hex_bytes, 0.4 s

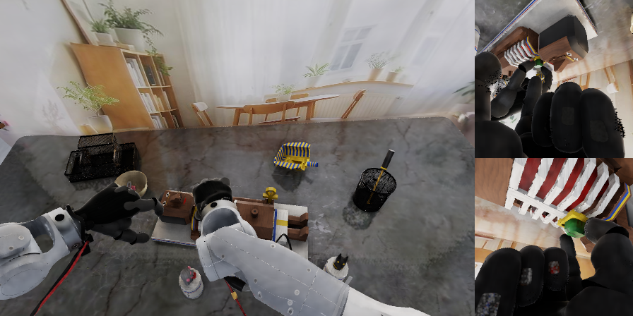R -99 622 388, -47 86 18, -18 11 -98, 24, tips -13 -134 215, -1 -158 198, -6 -114 116, 1 -118 100, 4 -112 83. L -203 560 300, 56 82 -13, 33 -8 94, 43, tips -24 141 199, -14 189 192, -14 134 98, -5 130 90, 3 129 80. Camera 711, -1 75 66, 100 2 0

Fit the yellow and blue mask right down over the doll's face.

76E7DC7048037F97FFB017F480C8057F87F080A8008008008008008008008008008008008008008008008A680280C7FD800800800800800800800800800800800800
